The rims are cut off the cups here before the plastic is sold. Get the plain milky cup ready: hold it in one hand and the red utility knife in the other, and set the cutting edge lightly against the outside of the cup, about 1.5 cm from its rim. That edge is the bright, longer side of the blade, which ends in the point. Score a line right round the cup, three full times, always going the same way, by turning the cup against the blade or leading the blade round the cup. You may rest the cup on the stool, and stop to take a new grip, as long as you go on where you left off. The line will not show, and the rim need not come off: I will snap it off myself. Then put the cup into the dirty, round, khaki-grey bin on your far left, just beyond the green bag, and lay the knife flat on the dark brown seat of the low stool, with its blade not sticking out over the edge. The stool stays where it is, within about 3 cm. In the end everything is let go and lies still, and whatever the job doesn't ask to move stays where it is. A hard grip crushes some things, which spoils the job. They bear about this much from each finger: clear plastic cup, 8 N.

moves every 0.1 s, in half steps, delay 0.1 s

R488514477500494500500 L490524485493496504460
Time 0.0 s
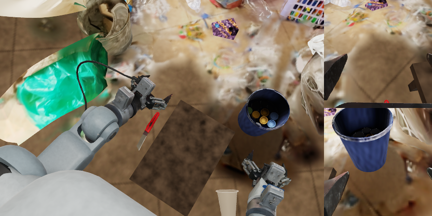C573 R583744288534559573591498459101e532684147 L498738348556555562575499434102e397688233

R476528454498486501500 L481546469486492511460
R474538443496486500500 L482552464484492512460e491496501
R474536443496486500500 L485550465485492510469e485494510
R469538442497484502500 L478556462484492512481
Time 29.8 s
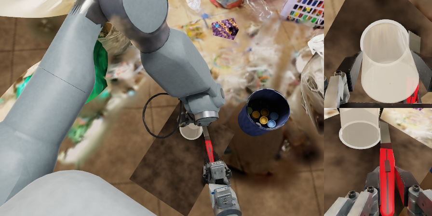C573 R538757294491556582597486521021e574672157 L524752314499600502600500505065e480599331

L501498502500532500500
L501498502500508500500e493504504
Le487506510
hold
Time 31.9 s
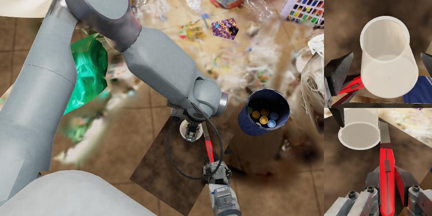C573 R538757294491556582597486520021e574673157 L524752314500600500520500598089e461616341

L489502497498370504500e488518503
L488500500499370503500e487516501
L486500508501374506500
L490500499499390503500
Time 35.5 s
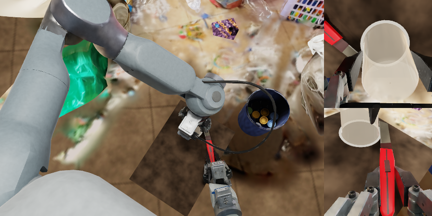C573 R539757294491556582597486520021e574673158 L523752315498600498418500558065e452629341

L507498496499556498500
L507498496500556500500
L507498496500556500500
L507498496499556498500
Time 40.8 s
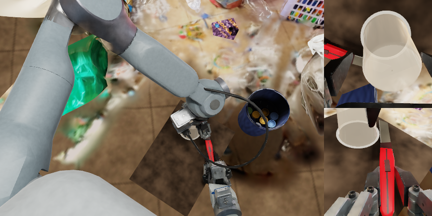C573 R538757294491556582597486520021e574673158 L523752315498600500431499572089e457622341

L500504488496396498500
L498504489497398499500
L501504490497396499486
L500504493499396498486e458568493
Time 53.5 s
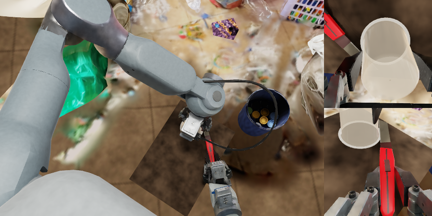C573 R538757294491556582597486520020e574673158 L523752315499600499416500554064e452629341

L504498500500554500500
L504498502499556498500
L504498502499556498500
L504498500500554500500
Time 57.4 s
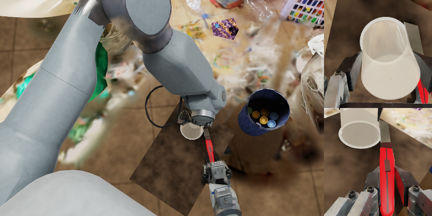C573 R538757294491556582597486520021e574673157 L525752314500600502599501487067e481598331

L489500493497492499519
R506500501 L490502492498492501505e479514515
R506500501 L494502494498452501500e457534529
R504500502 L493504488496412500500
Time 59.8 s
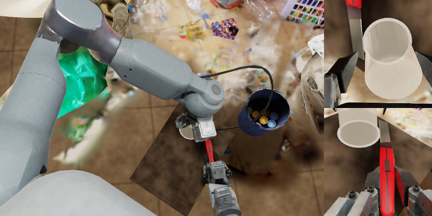C573 R538757294491556582597486520021e574673158 L523752314501600499402500479077e447636340

L497502495
L497502495
L498502497
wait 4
L497498499
L497496499
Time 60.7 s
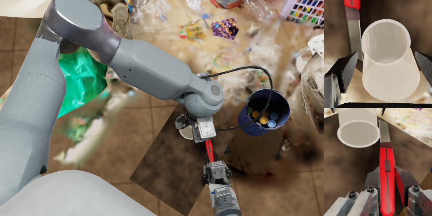C573 R538757294491556582597486520021e574673158 L522752314500600498402500478077e447636340

L498496501500500500485
L499498503500500500485
L499498503500500500490
hold
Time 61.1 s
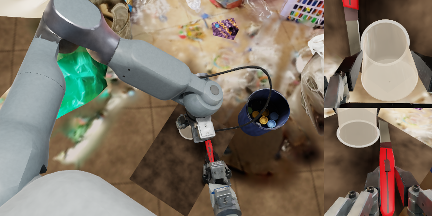C573 R538757294491556582597486520021e574673158 L522752314500600498402500478064e446636341

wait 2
L507498500
L513500502
L513500502
L507500500500524500500
L504500500500548500500
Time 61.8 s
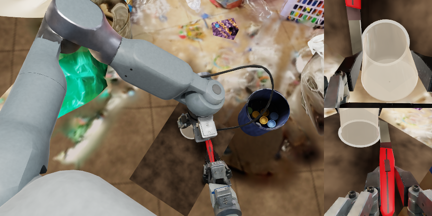C573 R538757294491556582597486520021e574673158 L523752314500600497401500485064e448635341

L502500503502556499500
L502500503502556499500
L503500501502556499500
L504500500502556499500
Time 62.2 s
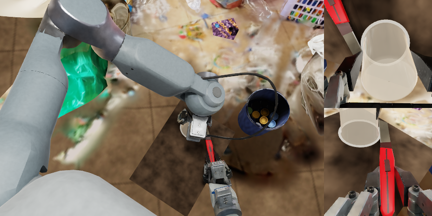C573 R538757294491556582597486520020e574673158 L523752314499600498403500525064e450631341

L504500500500556500500e510490501
L504500500500556500500e507494500
L506500499499554498500
L508500497499556498500
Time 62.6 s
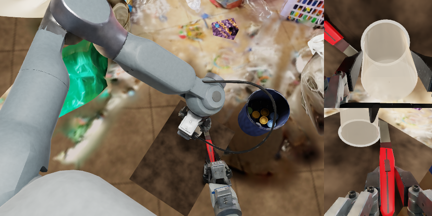C573 R538757294491556582597486520020e574673158 L523752315498600498418500558064e452629341

L508500497502556499500
L508500497501556497500
L507498496499556498500
R496500498 L504498495500556500500
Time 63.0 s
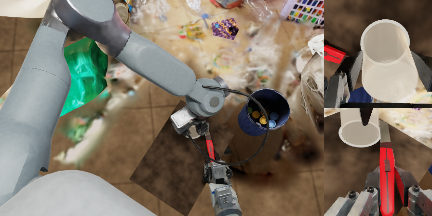C573 R539757294491556582597486520021e574673158 L523752315498600499448500586064e454625341

L507500496500556500500
L507500496499556498500e533460496
L505500497499554498500e539452495
L502498503502556499500
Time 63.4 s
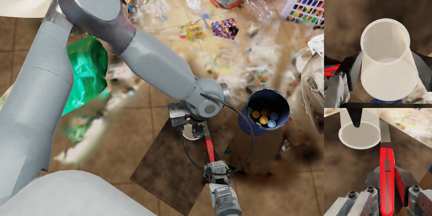C573 R538757294491556582597486520021e574673158 L524752314498600499487501599065e458620341

L503498501500556500500
L502500499500554500500e545452486
L503500501503554501500e558440480
L502500503503556501500
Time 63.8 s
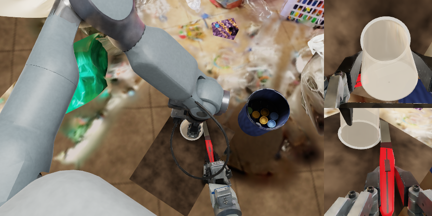C573 R538757294491556582597486521021e574673158 L524752314498600500527501596065e465612339

L501500502500558500500
L502500503500556500500
L502500503502556499500e538464478
L502500503502556499500
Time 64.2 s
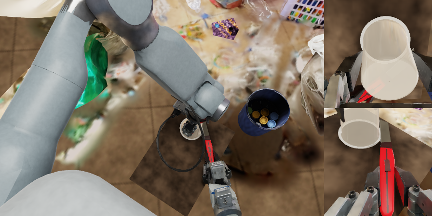C573 R538757294491556582597486521021e574673158 L524752314498600501563501577065e473604335

L501498502500556500500
L501498502500556500500e508492495
L502500503500556500500e498500501
L503500498499554498500
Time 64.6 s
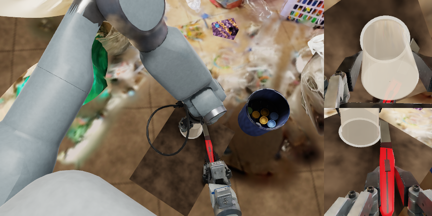C573 R538757294491556582597486521021e574673158 L524752314498600502589501545065e478600332

L503500498499556498500
L503500501500556500500e502500499
L502500503501556502500e495506503
L503500498499554498500
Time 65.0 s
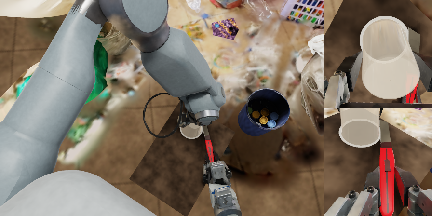C573 R538757294491556582597486521021e574673158 L524752314499600502600501501065e480598331

L505500497499532498500
L502500499500510500500
hold
hold
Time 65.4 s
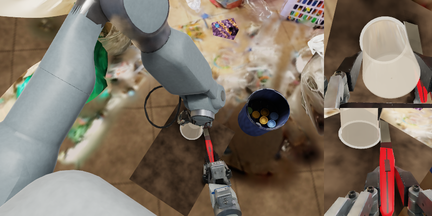C573 R538757294491556582597486520021e574673158 L524752314500600501599500487064e480598331

L502500503
L502500503
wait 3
L496502500502496499526
L490502499502494499526
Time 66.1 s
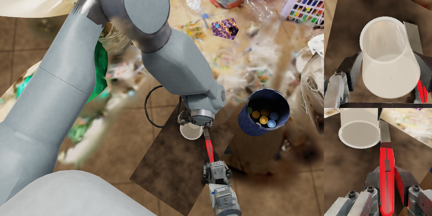C573 R538757294491556582597486520021e574673158 L524752314500600502599500487068e480598331

L486504492498496501519
L489502493498494501505e481512512
L491502496498492501500e481514514
L495502492498452501500
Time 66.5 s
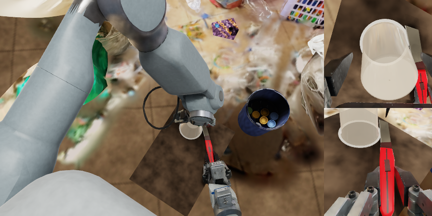C573 R538757294490556582597486521021e574673158 L523752315500600503600500490090e478600332

L496502490498410501500
L495502489497396499500e427566541
L498502489496398498500e423572536
L499502484494398499500
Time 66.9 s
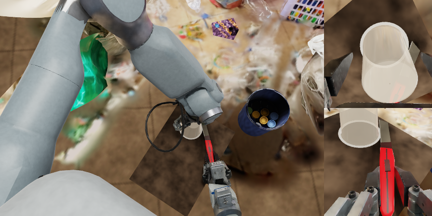C573 R538757294490556582597486521021e574673158 L523752316499600503581499558090e468608338

L500500486497398499500
L502502487497398499500
L497500499501390502500
L489502505502378503500
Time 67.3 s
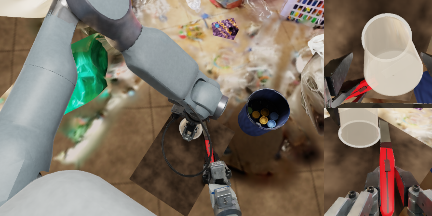C573 R538757294490556582597486521021e574673158 L524752314500600500537500593090e462615340

L487502498499372503500
L487500494497368502500e482520504
L487500494498368504500e485518502
L486500500499374506500
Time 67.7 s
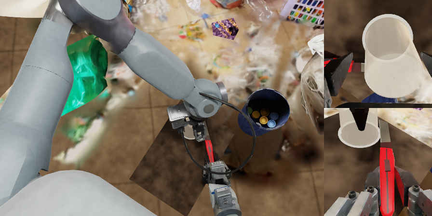C573 R538757294491556582597486521021e574673158 L524752314500600499461501592090e457620341

L490500495497386502500
L497500495497396499500
L499500491499398498500
L501502490497398499486e462562495
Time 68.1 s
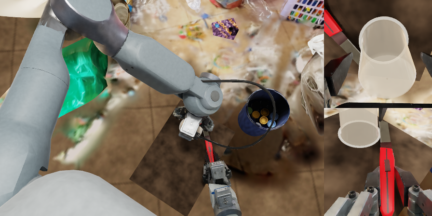C573 R538757294491556582597486521021e574673158 L522752315500600499405500532090e452627342

L498502489497398499486e459568490
L499502491497438499490
L500500488497484499500
L500498493
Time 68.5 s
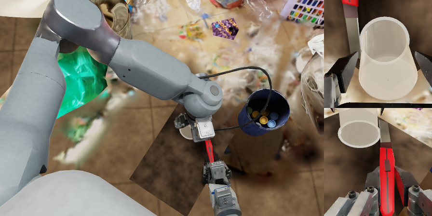C573 R538757294491556582597486521021e574673158 L522752314501600499402500479077e446636341

L499500494
L499500494
L499500494
L498500497
hold
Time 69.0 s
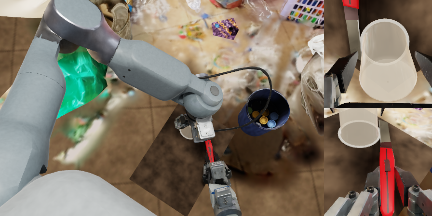C573 R538757294491556582597486520021e574673158 L522752314501600499402500479077e446636341

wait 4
L503498501
L504494500
L503496501500500500485
L503496501500500500485
L503498501500500500489
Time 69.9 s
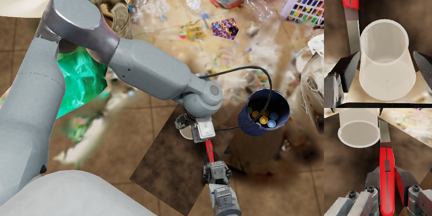C573 R538757294491556582597486520020e574673158 L522752314501600498402500478069e446636341

hold
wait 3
L507500503
L513500502
L510500501500524500500
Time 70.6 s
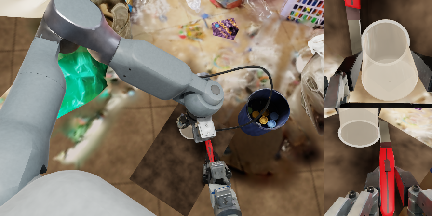C573 R538757294491556582597486520020e574673158 L523752314500600498402500478064e447636341

L504500500500548500500
R494500499 L500500504502556499500
R494500499 L500500504502556499500
R496500500 L501500502500556500500
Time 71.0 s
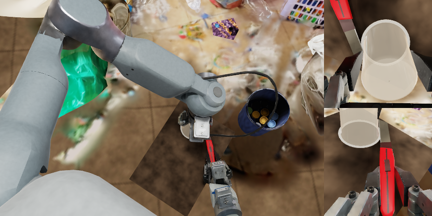C573 R539757294491556582597486520020e574673158 L523752314500600498401500515064e450632341

R496500500 L503500498500556500500
L504500500502556499500e507490500
L503500501502556499500e506492501
R494500499 L503500498499556498500
